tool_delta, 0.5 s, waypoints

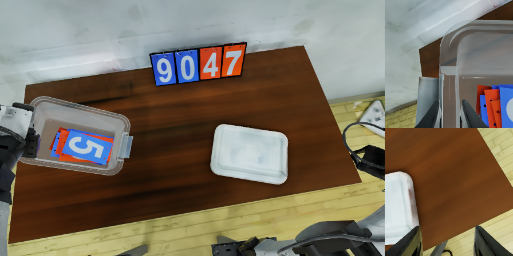R 464 634 167, 0 87 49, 93 18 -32, 44. L -437 581 239, -22 59 77, 91 42 -7, 18. Camera 853, 0 93 37, 100 0 0

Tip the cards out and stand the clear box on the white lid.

R500500500500500500501 L569453567542505566482
